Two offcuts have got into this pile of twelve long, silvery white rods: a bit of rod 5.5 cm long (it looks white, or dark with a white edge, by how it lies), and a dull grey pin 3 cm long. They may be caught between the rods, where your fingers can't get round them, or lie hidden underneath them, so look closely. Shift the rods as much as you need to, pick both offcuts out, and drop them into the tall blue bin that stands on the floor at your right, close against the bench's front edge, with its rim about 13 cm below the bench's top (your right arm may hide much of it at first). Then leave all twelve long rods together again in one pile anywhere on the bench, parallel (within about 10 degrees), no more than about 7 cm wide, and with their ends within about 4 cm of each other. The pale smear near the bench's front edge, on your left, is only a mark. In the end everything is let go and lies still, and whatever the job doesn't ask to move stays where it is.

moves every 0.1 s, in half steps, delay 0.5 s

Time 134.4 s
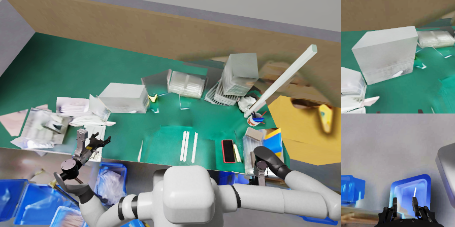C566 R630785245513581443404526514029e643673235 L404738321527557577595499468070e414743210

R353502598518514537500
R357502598521508533500
R363502598521500527500
R372502596521496523500
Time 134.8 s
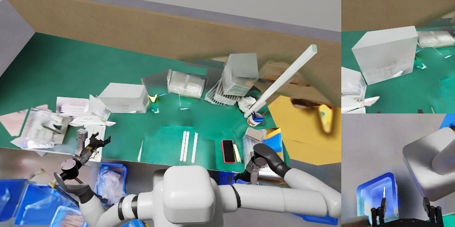C566 R609786253485585450406503534070e643673236 L404738321527557577595499468070e414743210

R378502597523494517500
R384502595525492513500
R390504591526490509500
R396506587526492507500
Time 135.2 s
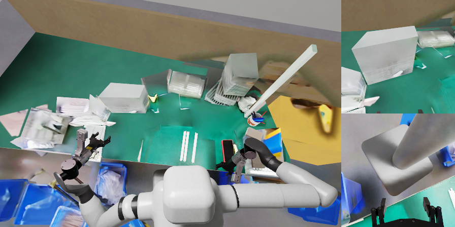C566 R577787273456583465414473544070e645686245 L404738321527557577595499468070e414743210

R402510580526494505500e455586556
R409512574524494503500e450582552
R413516562520498503500
R421520559520498501500
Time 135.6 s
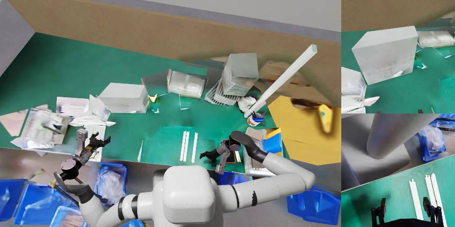C566 R554788292449583477416458535070e642703258 L404738321527557577595499468070e414743210

R432520553518498499500
R438522547516500499500
R448522540514500499500
R455520532512500501500
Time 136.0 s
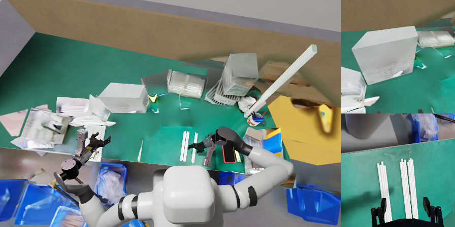C566 R536791308449585490416452523070e634719270 L404738321527557577595499468070e414743210

R463518524510500500500
R471516519508500498500
R484508509
R492500502
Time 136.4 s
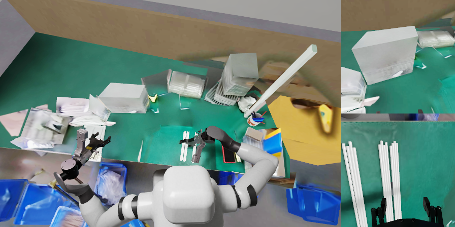C566 R525795318450586500415450518070e625727277 L404738321527557577595499468070e414743210

hold
hold
hold
R500504502
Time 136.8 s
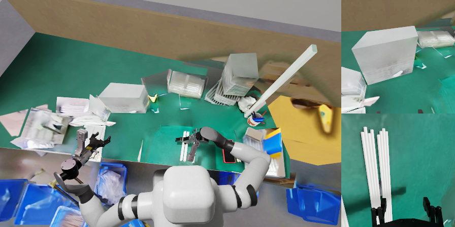C566 R517799324450587507415450514070e619732280 L404738321527557577595499468070e414743210

R502510504
R502510502
R502508498
R502508496
R502508496
R504508498498500494500
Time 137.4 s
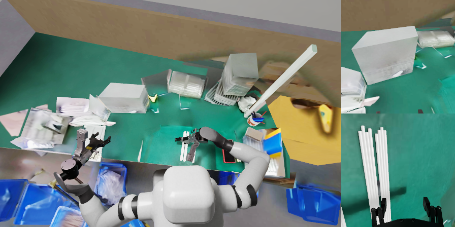C566 R517800324450587508415450514070e618732281 L404738321527557577595499468070e414743210

R504510498497500488500
R506512498497500480500
R508514498495500474500
R510516496495500470500
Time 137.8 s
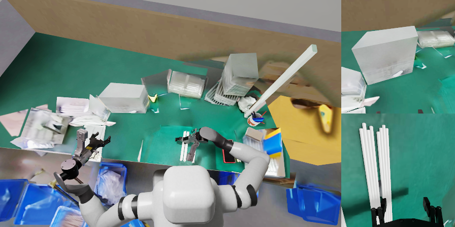C566 R517801325450586508415450514070e618732281 L404738321527557577595499468070e414743210

R510516498496500466500
R508514498495500468500e454480552
R506512498495500472500e456470554
R510510500495498474500
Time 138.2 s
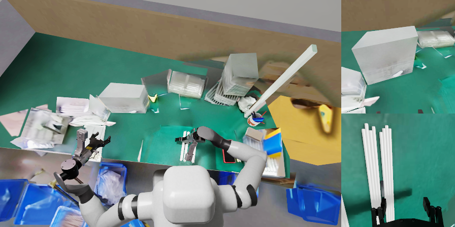C566 R518803324459591506410459514070e615733284 L404738321527557577595499468070e414743210

R510508500497498478500
R504504500499500488500
Re493484514
Re499482512
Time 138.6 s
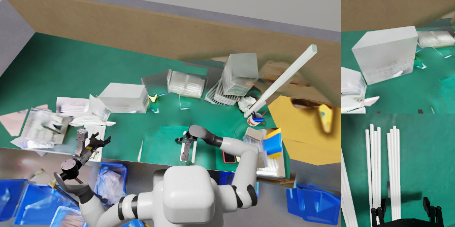C566 R520806324480598503403480516070e606732291 L404738321527557577595499468070e414743210

R502500504
hold
hold
hold
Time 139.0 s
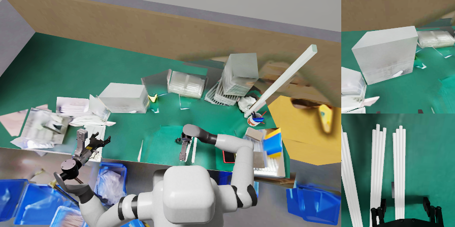C566 R521807323493600501402493516070e600730297 L404738321527557577595499468070e414743210

hold
R494502502498500494500
R490504504499500488500
R480502503498500490500e463474530
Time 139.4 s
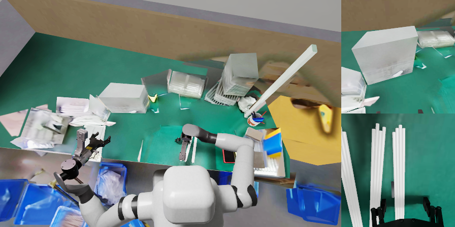C566 R521807324493600501402493516070e600728298 L404738321527557577595499468070e414743210

R478502505500498494500
R478500509
R476500505e473474521
R476500505e475466523
R480500507
R486500505
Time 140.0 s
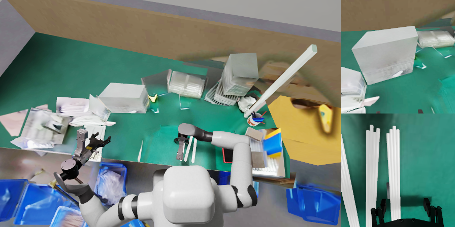C566 R519808324499600499401499516070e594725302 L404738321527557577595499468070e414743210

R488500501e485474515
R496492500e491460518
R504486502
R522478493502500500475
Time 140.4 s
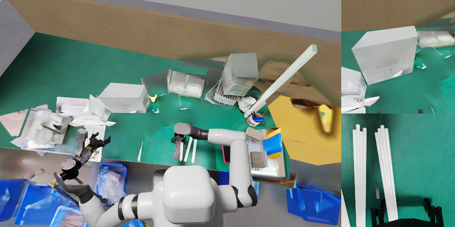C566 R514808325499600500401499516071e589721306 L404738321527557577595499468070e414743210

R537474482500502500475e536458506
R547480470500500500465e542450504
R551486470502498498479
R548500466500500498472
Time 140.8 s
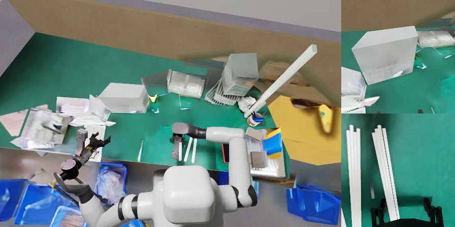C566 R512808325499600499401499516071e587717308 L404738321527557577595499468070e414743210

R539508468500500500482
R521506481500500500488e514476501
R508504490e498478506
R502496504
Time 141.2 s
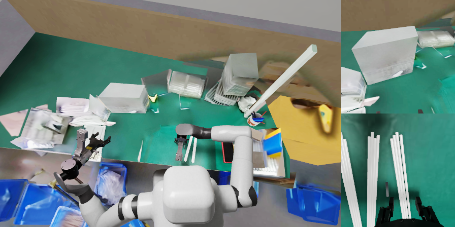C566 R519803321499600500401499516037e593710308 L404738321527557577595499468070e414743210

hold
hold
hold
hold
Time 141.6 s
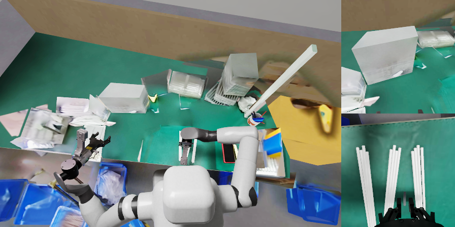C566 R525804316499600499401499516014e599707307 L404738321527557577595499468070e414743210

R500510500
R498520500500498500500
R498522498
R500518496e486488507
R500512498e486480509
R502506504
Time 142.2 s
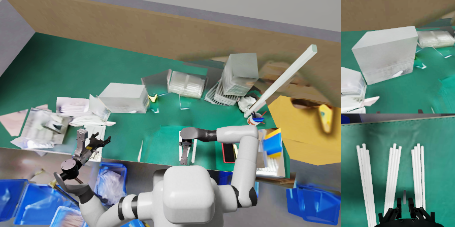C566 R526804316500600500401500516014e598706308 L404738321527557577595499468070e414743210

R500504504
R500504500
R500504500500500500487
R500506500500500500487e490484506
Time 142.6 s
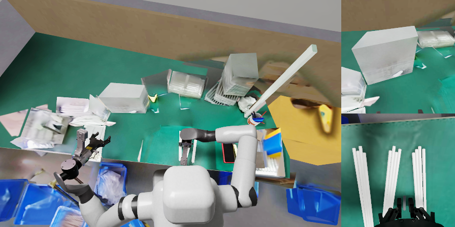C566 R525807316499600499401499516014e597706308 L404738321527557577595499468070e414743210

R500504500500500500493e490484506
hold
R500494498
R500486498
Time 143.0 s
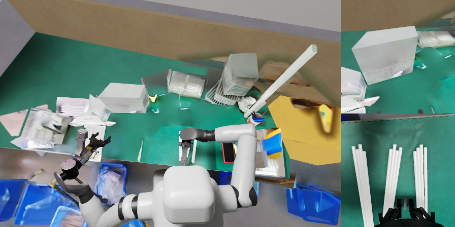C566 R525808316500600500401500515011e596704309 L404738321527557577595499468070e414743210

R500470500
R498460502
R498472504
R498490504e496484502
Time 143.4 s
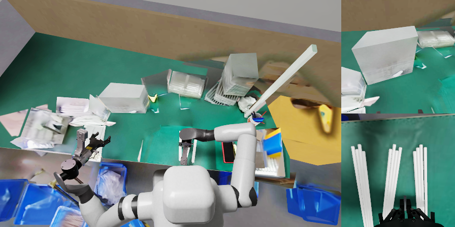C566 R525808316500600500401500515004e595702310 L404738321527557577595499468070e414743210

Re494488504
hold
hold
hold
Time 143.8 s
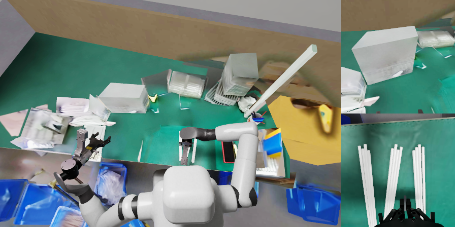C566 R526803316500600500401500515004e596699310 L404738321527557577595499468070e414743210

hold
R510496496496504504497
R520494491490508506497
R533488489488510509497
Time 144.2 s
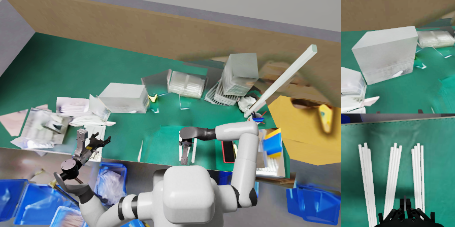C566 R526802316500600500401500515004e596697310 L404738321527557577595499468070e414743210

R537484490485512513497
R547480488483518515497
R549476488483520517497
R557472487483520519497
R563468487483522521497
R571466485485524521497
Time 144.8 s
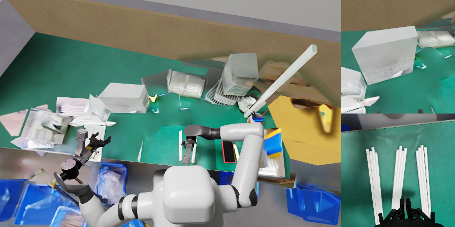C566 R529801314496600494402497520004e601697308 L404738321527557577595499468070e414743210

R577464483487526521497
R587462478489524520497
R593460476491524518497
R600458466491522514497
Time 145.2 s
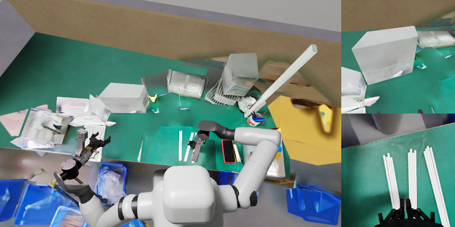C566 R538797311482597483406488532004e617695299 L404738321527557577595499468070e414743210

R606458459493520512497
R609460447496516506497
R609462437496512500497
R608464419494502494497
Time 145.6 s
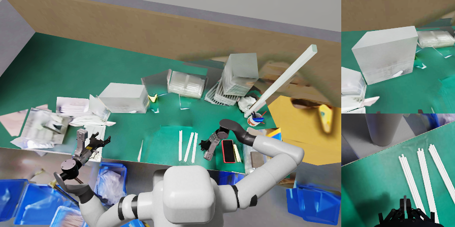C566 R556789307463590478417478551004e635693277 L404738321527557577595499468070e414743210

R610470407492496490497
R611480391487486481497e490460411
R614488379481478475497e486412447
R620504361471466467497
